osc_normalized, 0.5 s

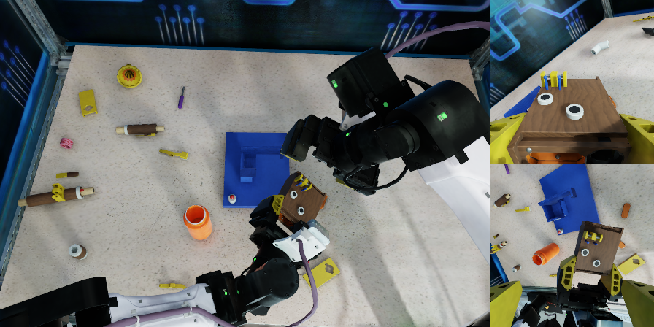R 294 -75 278, 19 33 -92, -26 -89 -38, 88. L 253 -54 145, 88 -41 -25, -48 -75 -45, 76. Camera 34 34 826, 43 1 -90, 4 -100 1

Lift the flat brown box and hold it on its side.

[0.007, 0.028, -0.090, -0.008, 0.009, -0.005, -0.90, -0.029, 0.088, 0.073, -0.101, -0.117, 0.070, 0.25]
